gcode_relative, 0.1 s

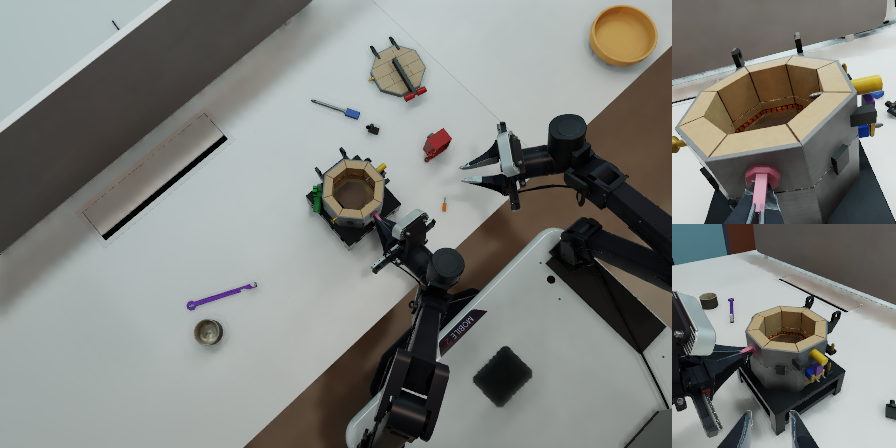R 271 -184 227, 59 77 -25, 79 -61 -1, 24. L 335 -16 128, 99 -2 -16, -6 -96 -27, 5. Camera 204 200 1200, 17 -13 -98, -69 -73 -2

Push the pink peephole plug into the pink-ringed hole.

T1 G91 G1 X0.4 Y-0.9 Z-2.0 A-0.2 B0.1 C0.2 S24.7
T2 G91 G1 X0.0 Y0.0 Z0.0 A0.0 B0.0 C0.0 S0.0
